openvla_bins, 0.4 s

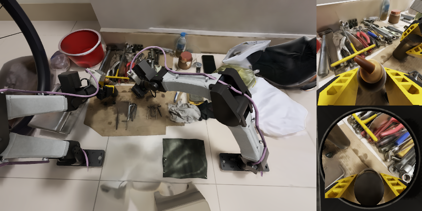R -106 -96 672, -49 0 87, 62 -70 35, 47. L -263 -108 653, 52 -40 75, 80 52 -29, 45. Camera 613, -1 -46 -89

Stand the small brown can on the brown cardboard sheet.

128 129 131 128 128 128 7 128 128 128 128 128 128 0
